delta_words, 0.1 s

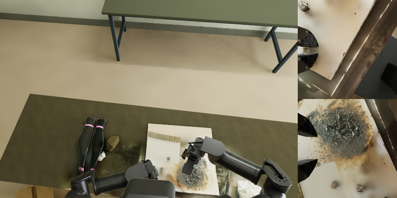R 247 1237 294, 1 100 0, -88 1 47, 46. L 15 1333 207, 0 100 0, -91 0 -42, 11. Camera 1374, 1 87 50, 100 -1 0

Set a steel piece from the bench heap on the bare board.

R right 0 tipaway 0 open 1 L right 0 tipaway 0 close 7
